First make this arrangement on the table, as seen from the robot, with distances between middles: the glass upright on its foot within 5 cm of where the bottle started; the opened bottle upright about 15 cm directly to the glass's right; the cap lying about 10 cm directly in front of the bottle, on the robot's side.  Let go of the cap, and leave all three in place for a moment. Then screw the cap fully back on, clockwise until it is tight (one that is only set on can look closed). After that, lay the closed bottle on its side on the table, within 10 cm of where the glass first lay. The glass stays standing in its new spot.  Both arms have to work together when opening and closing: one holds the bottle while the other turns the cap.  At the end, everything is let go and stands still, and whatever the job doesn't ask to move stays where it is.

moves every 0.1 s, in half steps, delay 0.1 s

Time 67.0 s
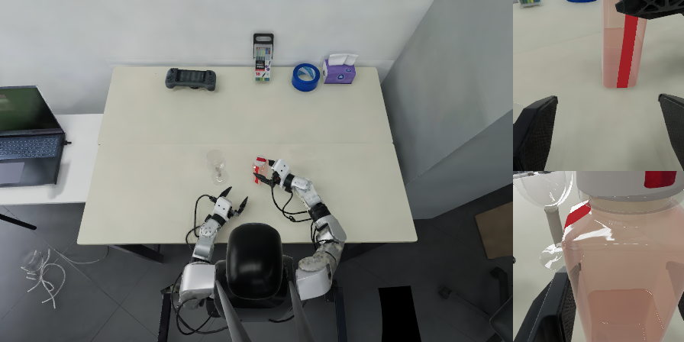C566 R506742356416520551552501585054e562722291 L491749335553514584585499447063e456740251

R503506499498502499460
R503506499
R503506499
R503504499
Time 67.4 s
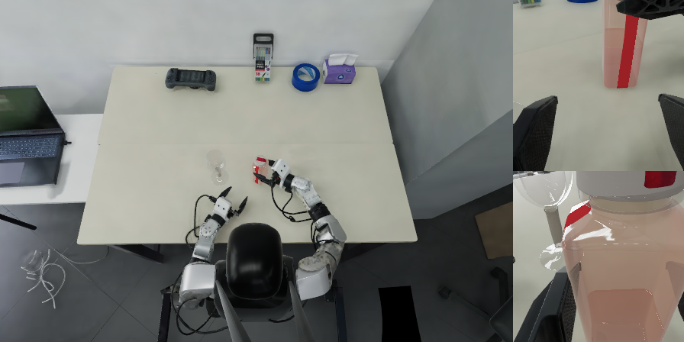C566 R506742356416520551552501585054e562722291 L491749335553515584585499447063e456740251

R503504499
R503504499
R501504498
R503504499
R501504498
R500504500
R502504501
R502504501
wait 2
R513468497
R523432494
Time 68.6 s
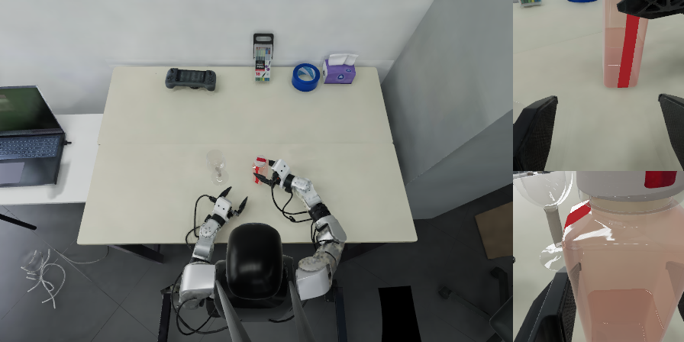C566 R507742356417521551552501585054e563722290 L491749335553515584585499447063e456740251

R531422491496498491490
R525412490498494490490
R531444491492492476490
R539476488485490463490
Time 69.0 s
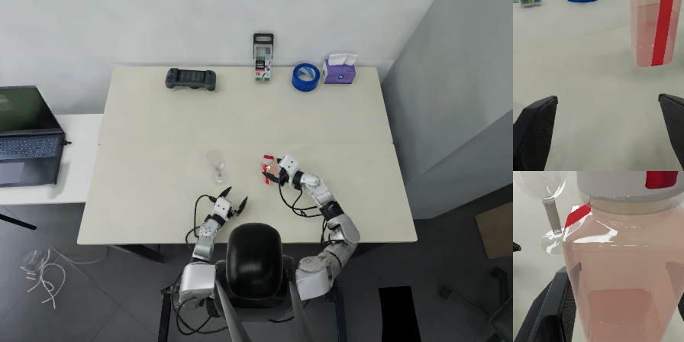C566 R515735354420535549553501585054e570714290 L491749335553515584585499447063e456740251

R547500486478490451490
R553512484475490447490
R556516486475490443490
R562516489474492440490
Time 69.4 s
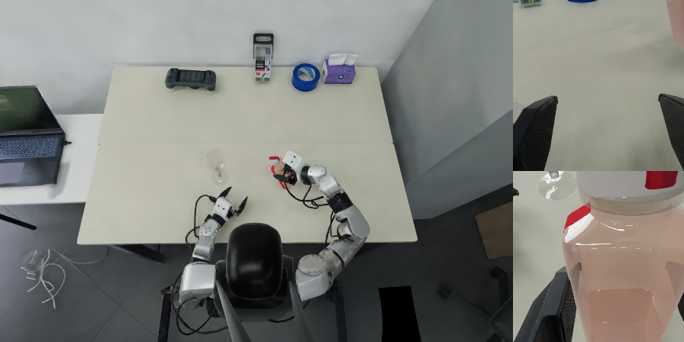C566 R525737351433565537548499588054e572703293 L491749335553515584585499447063e456740251

R567520491475492438490
R572526491475492438490
R572532491475492438490
R567534491475492438490
